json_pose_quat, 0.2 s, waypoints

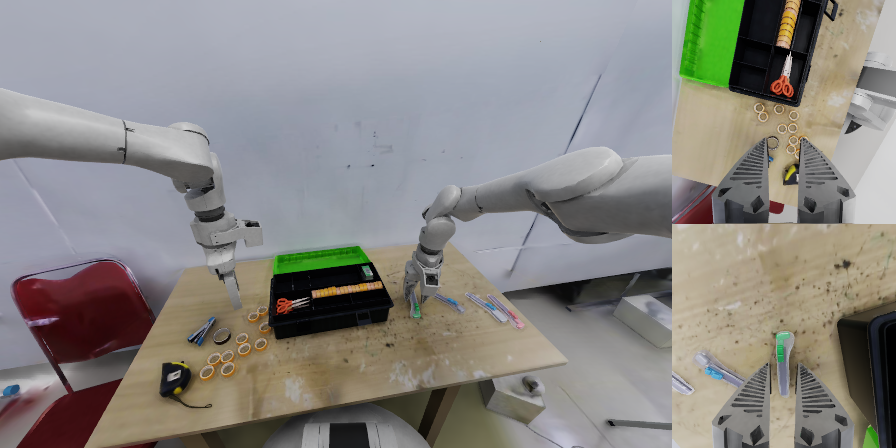R 479 -242 30, 17 -2 -99, 13 99 1, 45. L 348 288 187, 0 0 -100, -91 -41 0, 57. Base. Camera -120 26 672, 87 0 -50, -1 -100 -1
{"right": {"position": [0.479, -0.242, 0.030], "rotation": [0.084, 0.067, 0.994, -0.002], "gripper": 0.045}, "left": {"position": [0.348, 0.288, 0.187], "rotation": [0.000, -0.841, 0.542, -0.002], "gripper": 0.057}, "base": [0.000, 0.000, 0.000]}

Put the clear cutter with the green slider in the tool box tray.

{"right": {"position": [0.477, -0.241, 0.022], "rotation": [0.086, 0.065, 0.994, -0.005], "gripper": 0.039}, "left": {"rotation": [-0.001, -0.841, 0.541, -0.001], "gripper": 0.058}}
